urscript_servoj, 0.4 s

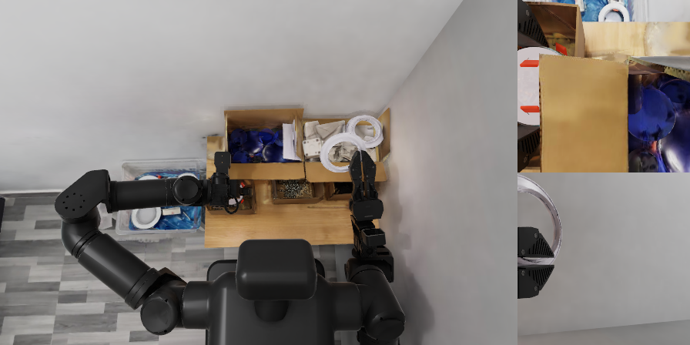R joints 42 -8 -10 -148 -9 -18 5, 367 -251 365, 87 13 47, 9 -99 10, 9. L joints 73 126 60 -135 159 7 70, 341 122 63, 14 0 -99, -3 -100 0, 87. Camera 59 19 1176, 31 1 -95, -1 -100 -1
servoj([0.7363, -0.1458, -0.1724, -2.5898, -0.1542, -0.3074, 0.0823]) # right
rq_move(234) # right
servoj([1.2715, 2.1976, 1.0541, -2.3513, 2.7709, 0.1180, 1.2176]) # left
rq_move(50) # left

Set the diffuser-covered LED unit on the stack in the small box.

rq_move(255) # right
servoj([1.2737, 2.2002, 1.0536, -2.3462, 2.7690, 0.1191, 1.2151]) # left
rq_move(13) # left
